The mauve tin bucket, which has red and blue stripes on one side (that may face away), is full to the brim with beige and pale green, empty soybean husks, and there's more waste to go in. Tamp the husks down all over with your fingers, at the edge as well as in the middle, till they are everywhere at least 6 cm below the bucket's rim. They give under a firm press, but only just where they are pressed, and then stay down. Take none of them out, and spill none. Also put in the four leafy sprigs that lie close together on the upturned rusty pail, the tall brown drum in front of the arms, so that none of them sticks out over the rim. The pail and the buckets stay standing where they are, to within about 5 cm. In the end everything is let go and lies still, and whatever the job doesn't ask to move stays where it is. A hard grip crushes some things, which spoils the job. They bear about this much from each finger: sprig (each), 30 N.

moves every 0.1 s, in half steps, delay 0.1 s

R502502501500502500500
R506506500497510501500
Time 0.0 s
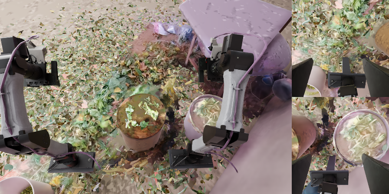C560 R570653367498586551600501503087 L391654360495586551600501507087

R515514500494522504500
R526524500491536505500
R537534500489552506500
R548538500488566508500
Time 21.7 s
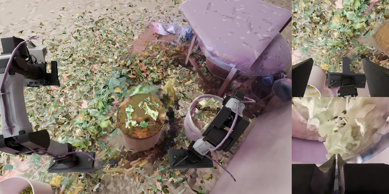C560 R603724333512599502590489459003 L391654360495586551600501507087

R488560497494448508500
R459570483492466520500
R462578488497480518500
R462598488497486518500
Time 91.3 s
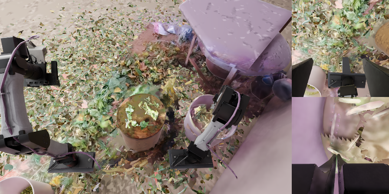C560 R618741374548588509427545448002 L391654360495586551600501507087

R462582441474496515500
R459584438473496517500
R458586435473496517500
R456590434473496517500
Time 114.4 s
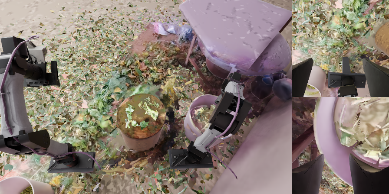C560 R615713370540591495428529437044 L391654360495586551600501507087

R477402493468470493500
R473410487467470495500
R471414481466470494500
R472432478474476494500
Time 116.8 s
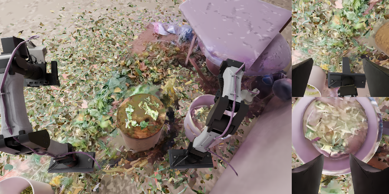C560 R600690355543586472446500416044 L391654360495586551600501507087

hold
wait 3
R495500507501498503500
R483500521500488504500
R462502540501476509500
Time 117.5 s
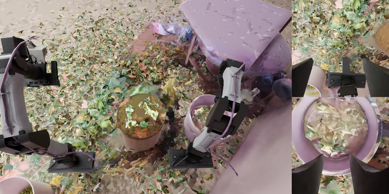C560 R599690355544586473448500415044 L391654360495586551600501507087

R434506561501460513500
R406514576497448518500
R376522585495436524500
R351526588493426527500
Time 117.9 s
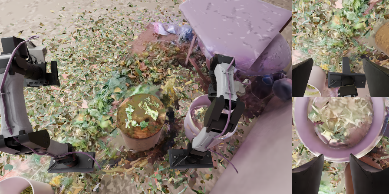C560 R586689366546588485474497404044 L391654360495586551600501507087

R324526581490416530500
R302526570489410532500
R282528551487404531500
R271528526485400531500
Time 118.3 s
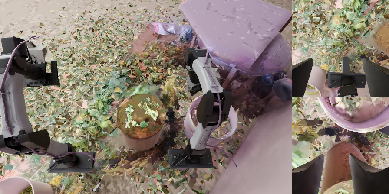C560 R555691377538593503524493403044 L391654360495586551600501507087

R262528499483396530500
R265528472481396529500
R273528447480398527500
R286528427479402524500
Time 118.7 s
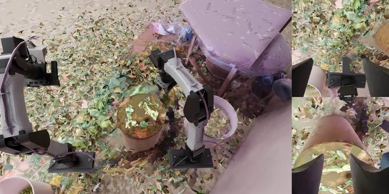C560 R516693373521597514575493434044 L391654360495586551600501507087

R305528413480408522500
R326526407481416520500
R354524407482426517500
R382524414483438515500
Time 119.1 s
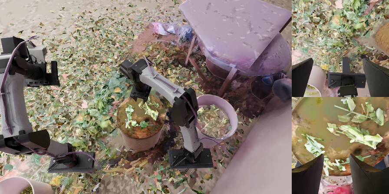C560 R487694357506599514597497477044 L391654360495586551600501507087

R410522430485454511500
R438520455488470508500
R463518478491484507500
R479518493491494505500
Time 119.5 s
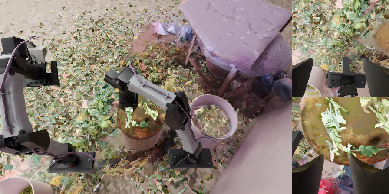C560 R478695348501599511600499498044 L391654360495586551600501507087

R483518499491498505500
R483518499492500503500
R483518499492500503500
R483518499492500503500
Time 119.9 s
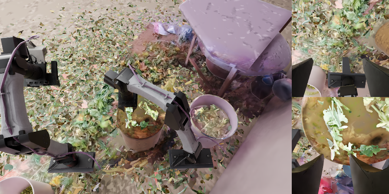C560 R477696348500599511600500499044 L391654360495586551600501507087

R487514499494500504500
R492506499
R498502499
hold
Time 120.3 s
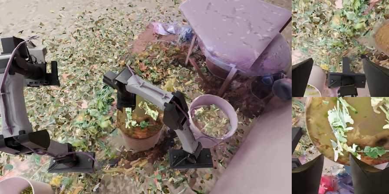C560 R475697348498600508600502499044 L391654360495586551600501507087

hold
hold
hold
R504530506501502498500
R505560513501504498500
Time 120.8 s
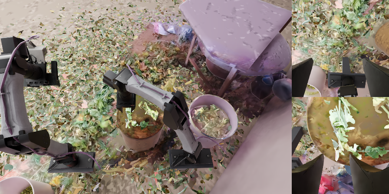C560 R474699348497600509600503500044 L391654360495586551600501507087

R511556509498504495500
R515548506498504495500
R510548506
R512546503
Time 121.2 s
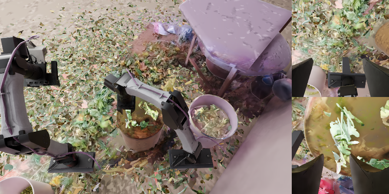C560 R474708349497600509600503499044 L391654360495586551600501507087

R514536502
R512526503
R512524503
R510516502499504497494
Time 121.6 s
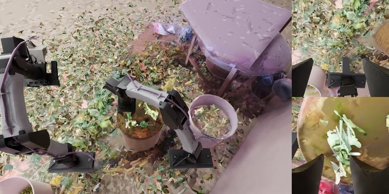C560 R474712349497600508600503499044 L391654360495586551600501507087

R512514503499504497494
R510512502499504497489
R507512503499504497489
R506512502499504497489
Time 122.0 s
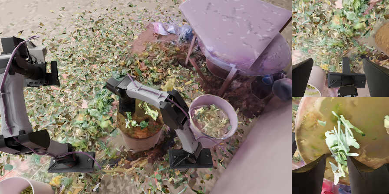C560 R475712349498600508600502499031 L391654360495586551600501507087

R506512502499504497489
R506512500499504497489
R506512500499504497489
R504512500499504497490
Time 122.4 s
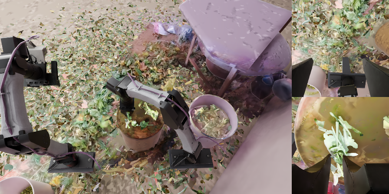C560 R475712349498600508600503499016 L391654360495586551600501507087

R503512499499502497492
R503512499499502497493
R503512499499502497495
R503512499499502497495
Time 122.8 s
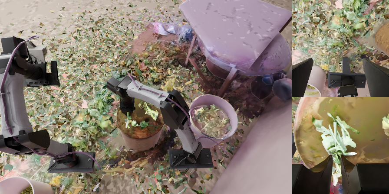C560 R475712349498600508600503499013 L391654360495586551600501507087

R503488499499502497504
R503466499
R503424499
R494388504
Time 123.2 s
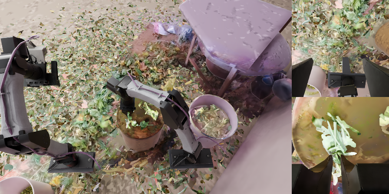C560 R477709348501600506600499499013 L391654360495586551600501507087

R488410508506502507500
R487452510506502507500
R499486502
R500488500
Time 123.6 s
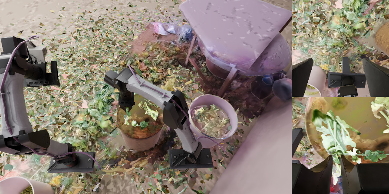C560 R475699349498600508600502499013 L391654360495586551600501507087

R499488502
R499488502
R497490503
R499494502
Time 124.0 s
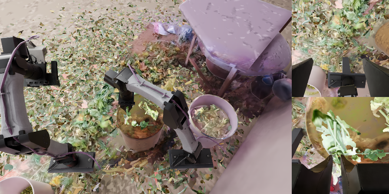C560 R475698349498600508600502498013 L391654360495586551600501507087

hold
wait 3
R504500506
R517502518501502498500
R536502539500506500500
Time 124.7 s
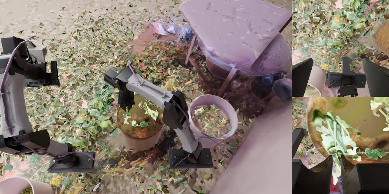C560 R475697350498600508600502498013 L391654360495586551600501507087

R563504563500508500500
R591504579501510498500
R612504585502510501500
R631494587505508504500
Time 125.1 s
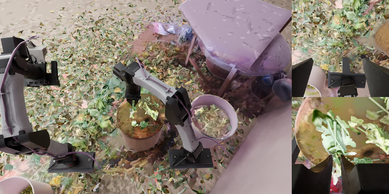C560 R487701362501600506599500487013 L391654360495586551600501507087

R651486584507508505500
R668484576507508505500
R681488564507508505500
R694494548507508505500
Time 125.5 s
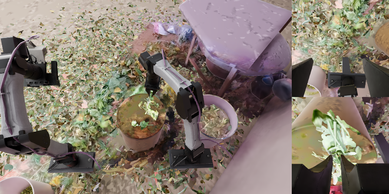C560 R515701378502600508597500474013 L391654360495586551600501507087

R700496529507508503500
R703496506507508503500
R699498485507508503500
R694502465508508501500
